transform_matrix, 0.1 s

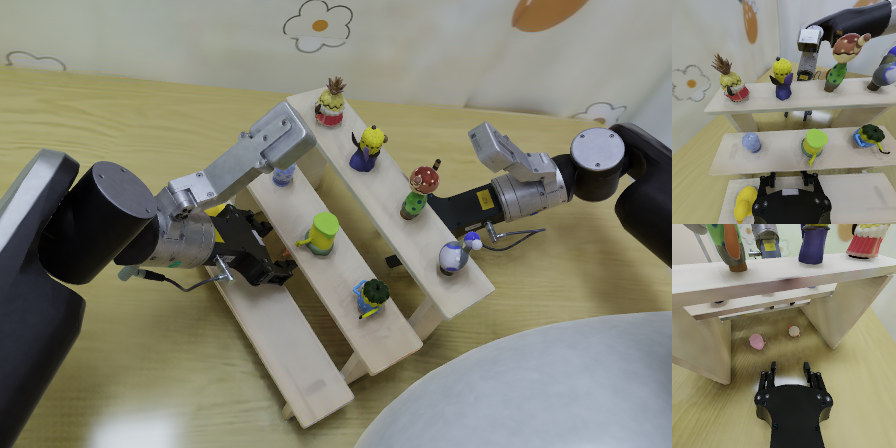R 413 -85 34, -8 87 -48, 100 9 1, 51. L 378 75 72, 31 -68 -67, -91 -42 0, 46. Camera 4 202 701, 52 -26 -81, -15 -96 22
right matrix: -0.048 0.996 -0.077 0.413 0.481 0.091 0.872 -0.085 0.875 0.005 -0.483 0.034; gripper: 0.051
left matrix: 0.280 -0.908 0.311 0.378 -0.605 -0.418 -0.677 0.075 0.745 0.002 -0.667 0.072; gripper: 0.046

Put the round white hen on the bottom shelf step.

right matrix: -0.048 0.996 -0.076 0.413 0.480 0.090 0.872 -0.085 0.876 0.005 -0.483 0.034
left matrix: 0.285 -0.908 0.307 0.384 -0.617 -0.419 -0.666 0.071 0.733 0.001 -0.680 0.069
